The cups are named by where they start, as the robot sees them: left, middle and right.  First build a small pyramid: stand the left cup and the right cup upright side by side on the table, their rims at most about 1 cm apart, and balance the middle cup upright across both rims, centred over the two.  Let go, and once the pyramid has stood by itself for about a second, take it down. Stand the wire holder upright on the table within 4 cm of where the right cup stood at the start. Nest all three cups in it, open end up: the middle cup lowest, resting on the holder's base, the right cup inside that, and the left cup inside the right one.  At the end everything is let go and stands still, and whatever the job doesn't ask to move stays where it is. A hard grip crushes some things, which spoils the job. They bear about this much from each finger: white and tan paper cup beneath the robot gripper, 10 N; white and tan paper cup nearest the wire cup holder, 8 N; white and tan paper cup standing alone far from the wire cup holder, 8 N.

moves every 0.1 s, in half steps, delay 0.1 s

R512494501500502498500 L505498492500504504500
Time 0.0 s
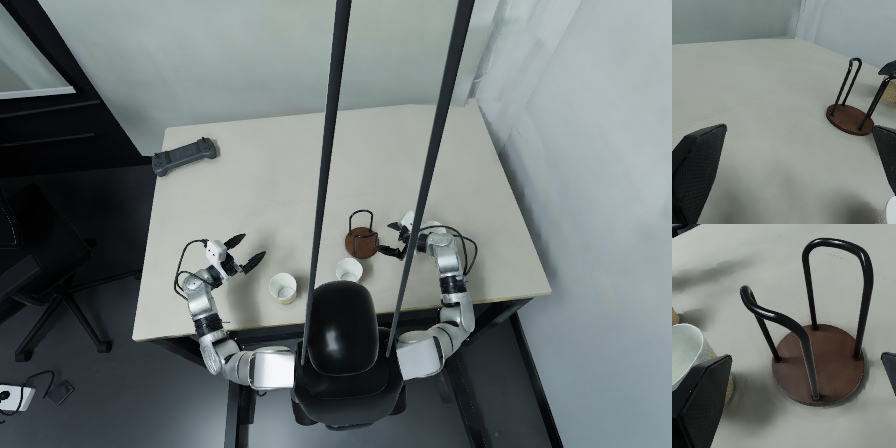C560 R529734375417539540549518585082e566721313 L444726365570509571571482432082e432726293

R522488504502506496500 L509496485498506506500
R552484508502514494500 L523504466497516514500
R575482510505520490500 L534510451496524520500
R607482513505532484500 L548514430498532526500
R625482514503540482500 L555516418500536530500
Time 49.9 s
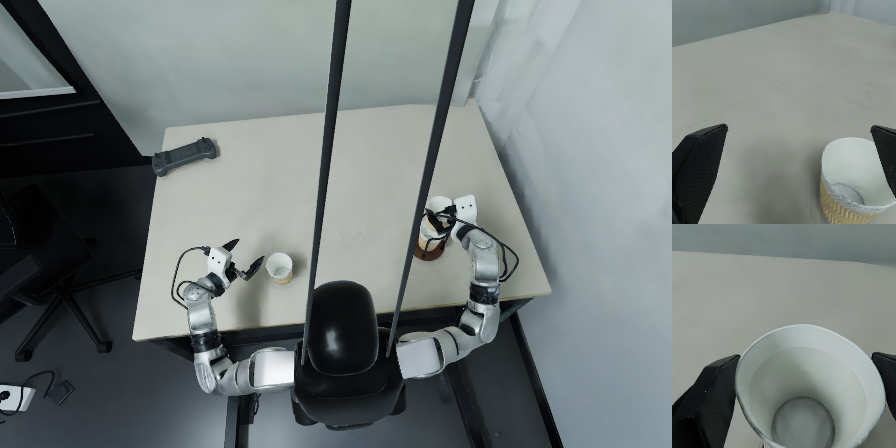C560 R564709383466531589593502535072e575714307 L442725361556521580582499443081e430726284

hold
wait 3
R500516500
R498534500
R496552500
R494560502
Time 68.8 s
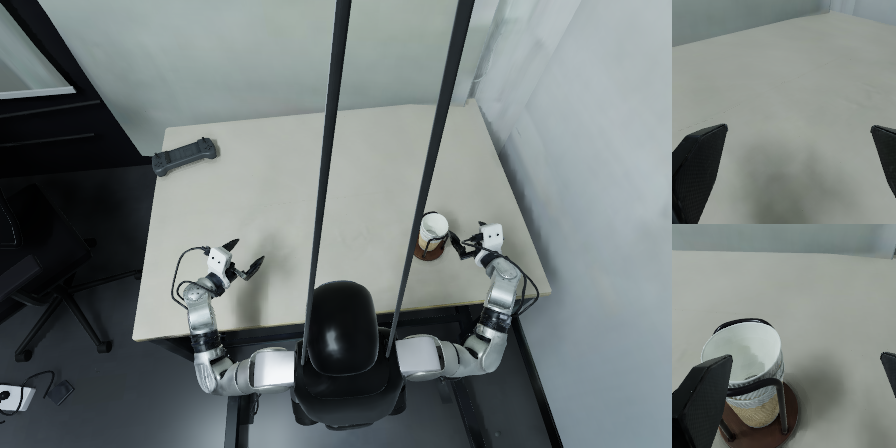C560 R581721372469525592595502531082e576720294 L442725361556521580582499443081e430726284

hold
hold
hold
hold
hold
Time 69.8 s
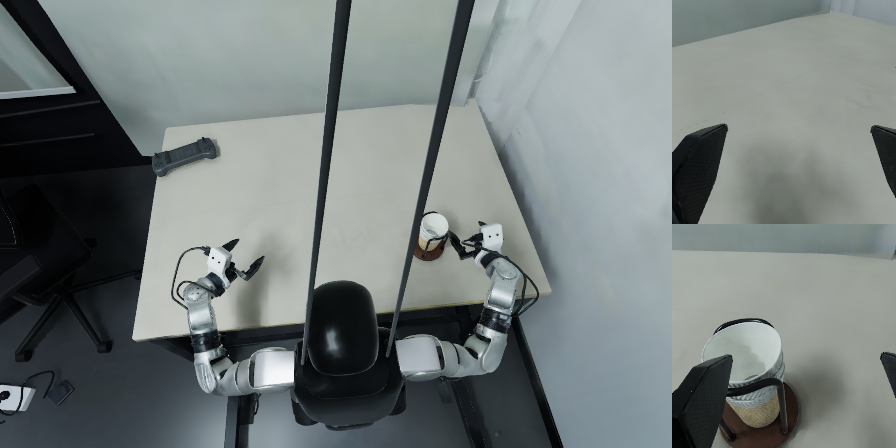C560 R581721372469525592595502531082e576720293 L442725361556521580582499443081e430726284

hold
hold
hold
hold
hold
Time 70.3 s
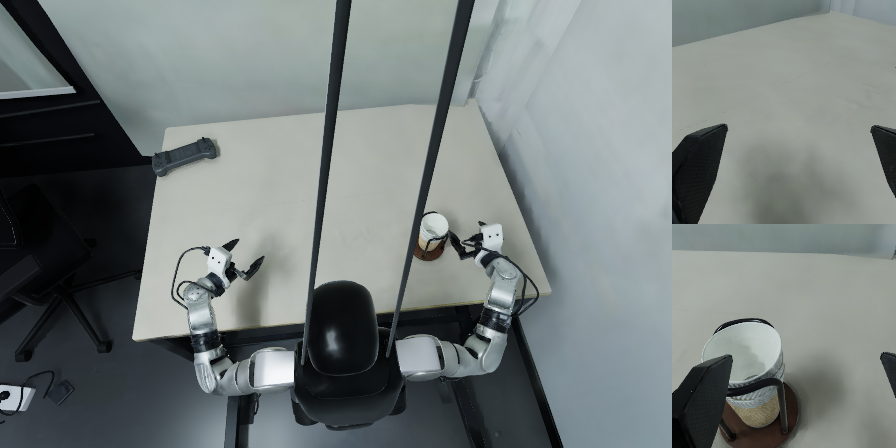C560 R581721372469525592595502531082e576720293 L442725361556521580582499443081e430726284

done
